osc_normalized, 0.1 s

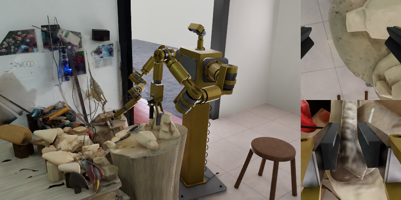R 592 -323 -94, 61 -43 -67, -63 -77 -8, 22. L 455 417 217, 6 1 -100, 5 -100 0, 81. Camera 939 1677 841, -32 -88 -34, -94 34 0

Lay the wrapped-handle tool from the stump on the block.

[-0.003, 0.003, 0.039, 0.000, 0.000, 0.000, 1.00, 0.000, 0.000, 0.000, 0.000, 0.000, 0.000, -0.81]
